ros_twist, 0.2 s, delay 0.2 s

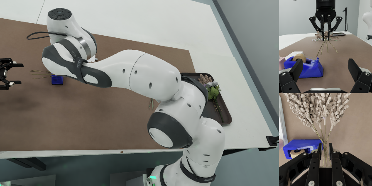R 474 116 137, 6 2 -100, -99 -8 -6, 20. L 455 304 126, 12 -99 1, -99 -12 -7, 88. Camera -36 -5 851, 49 -27 -82, -8 -96 27

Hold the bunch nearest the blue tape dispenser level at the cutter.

right_twist: {linear: {x: 0.000, y: 0.001, z: -0.003}, angular: {x: 0.00, y: 0.00, z: 0.00}}
right_gripper: {position: 0.000}
left_twist: {linear: {x: 0.000, y: 0.000, z: 0.000}, angular: {x: 0.00, y: 0.00, z: 0.00}}
left_gripper: {position: 0.088}
